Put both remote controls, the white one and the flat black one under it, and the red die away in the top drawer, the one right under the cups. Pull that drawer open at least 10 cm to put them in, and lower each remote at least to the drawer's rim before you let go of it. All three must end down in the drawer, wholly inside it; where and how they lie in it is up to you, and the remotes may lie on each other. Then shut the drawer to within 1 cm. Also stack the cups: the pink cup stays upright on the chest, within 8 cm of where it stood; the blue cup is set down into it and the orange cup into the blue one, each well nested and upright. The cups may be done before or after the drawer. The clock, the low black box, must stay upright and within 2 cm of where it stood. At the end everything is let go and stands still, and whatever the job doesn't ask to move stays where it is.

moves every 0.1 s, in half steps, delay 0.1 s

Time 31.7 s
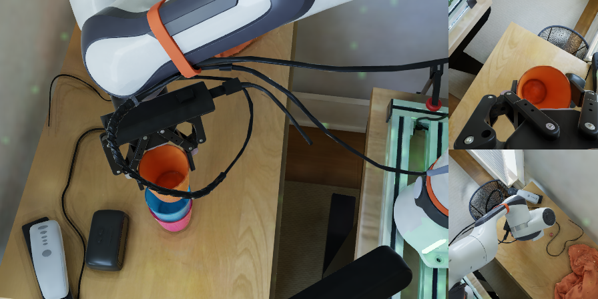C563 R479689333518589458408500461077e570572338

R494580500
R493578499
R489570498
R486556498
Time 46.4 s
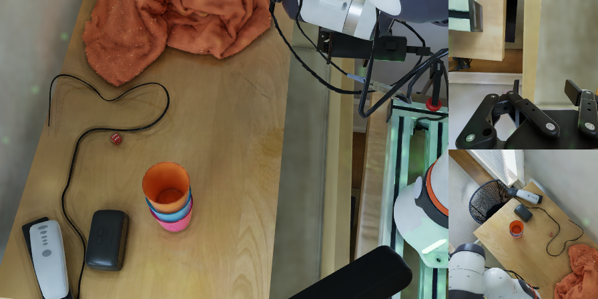C563 R564737421502600502401502510072e553581352

R502490491
R507496501
R504496504
R503498505
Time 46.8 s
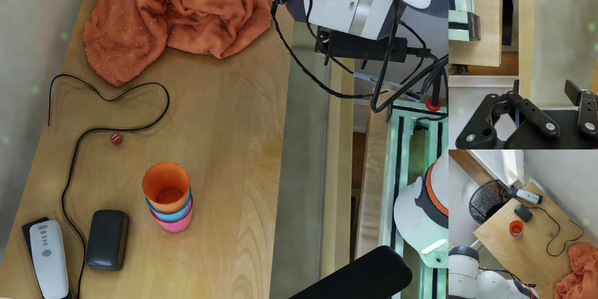C563 R562735418499600500401499511072e558578351

R502498504
hold
hold
hold
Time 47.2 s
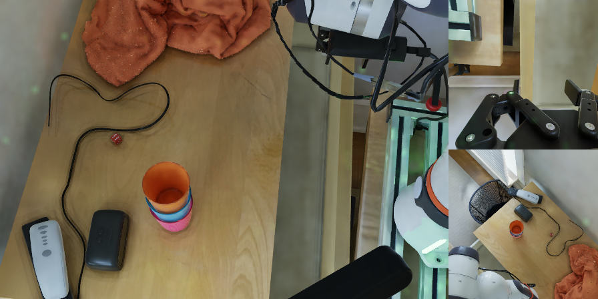C563 R562735419500600500401500513072e558578351

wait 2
R489500501500496500500e499500499
R465500504499490501500e494502500
R425502506496482502500e490506502
R380502503492472503500e485508505
